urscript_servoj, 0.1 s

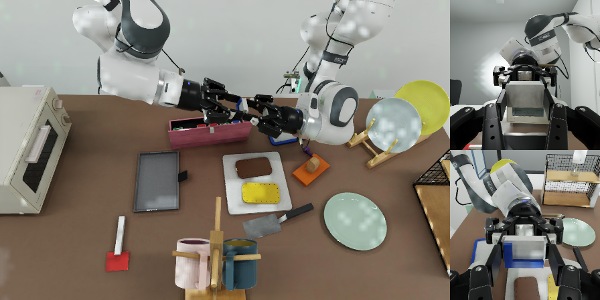R joints 2 0 23 -119 81 120 -114, 484 30 302, -7 93 -36, 100 8 1, 54. L joints 12 11 -29 -135 -113 84 149, 481 52 289, 7 -92 38, -100 -8 0, 51. Camera 1059 -28 894, -59 3 -81, 2 100 3
servoj([0.0277, 0.0058, 0.4030, -2.0760, 1.4079, 2.0980, -1.9858]) # right
rq_move(98) # right
servoj([0.2056, 0.1959, -0.5011, -2.3648, -1.9666, 1.4644, 2.5993]) # left
rq_move(105) # left

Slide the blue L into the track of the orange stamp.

servoj([0.0263, 0.0001, 0.4023, -2.0826, 1.4000, 2.0954, -1.9760]) # right
rq_move(214) # right
servoj([0.2056, 0.1956, -0.5011, -2.3648, -1.9666, 1.4656, 2.5993]) # left
rq_move(221) # left
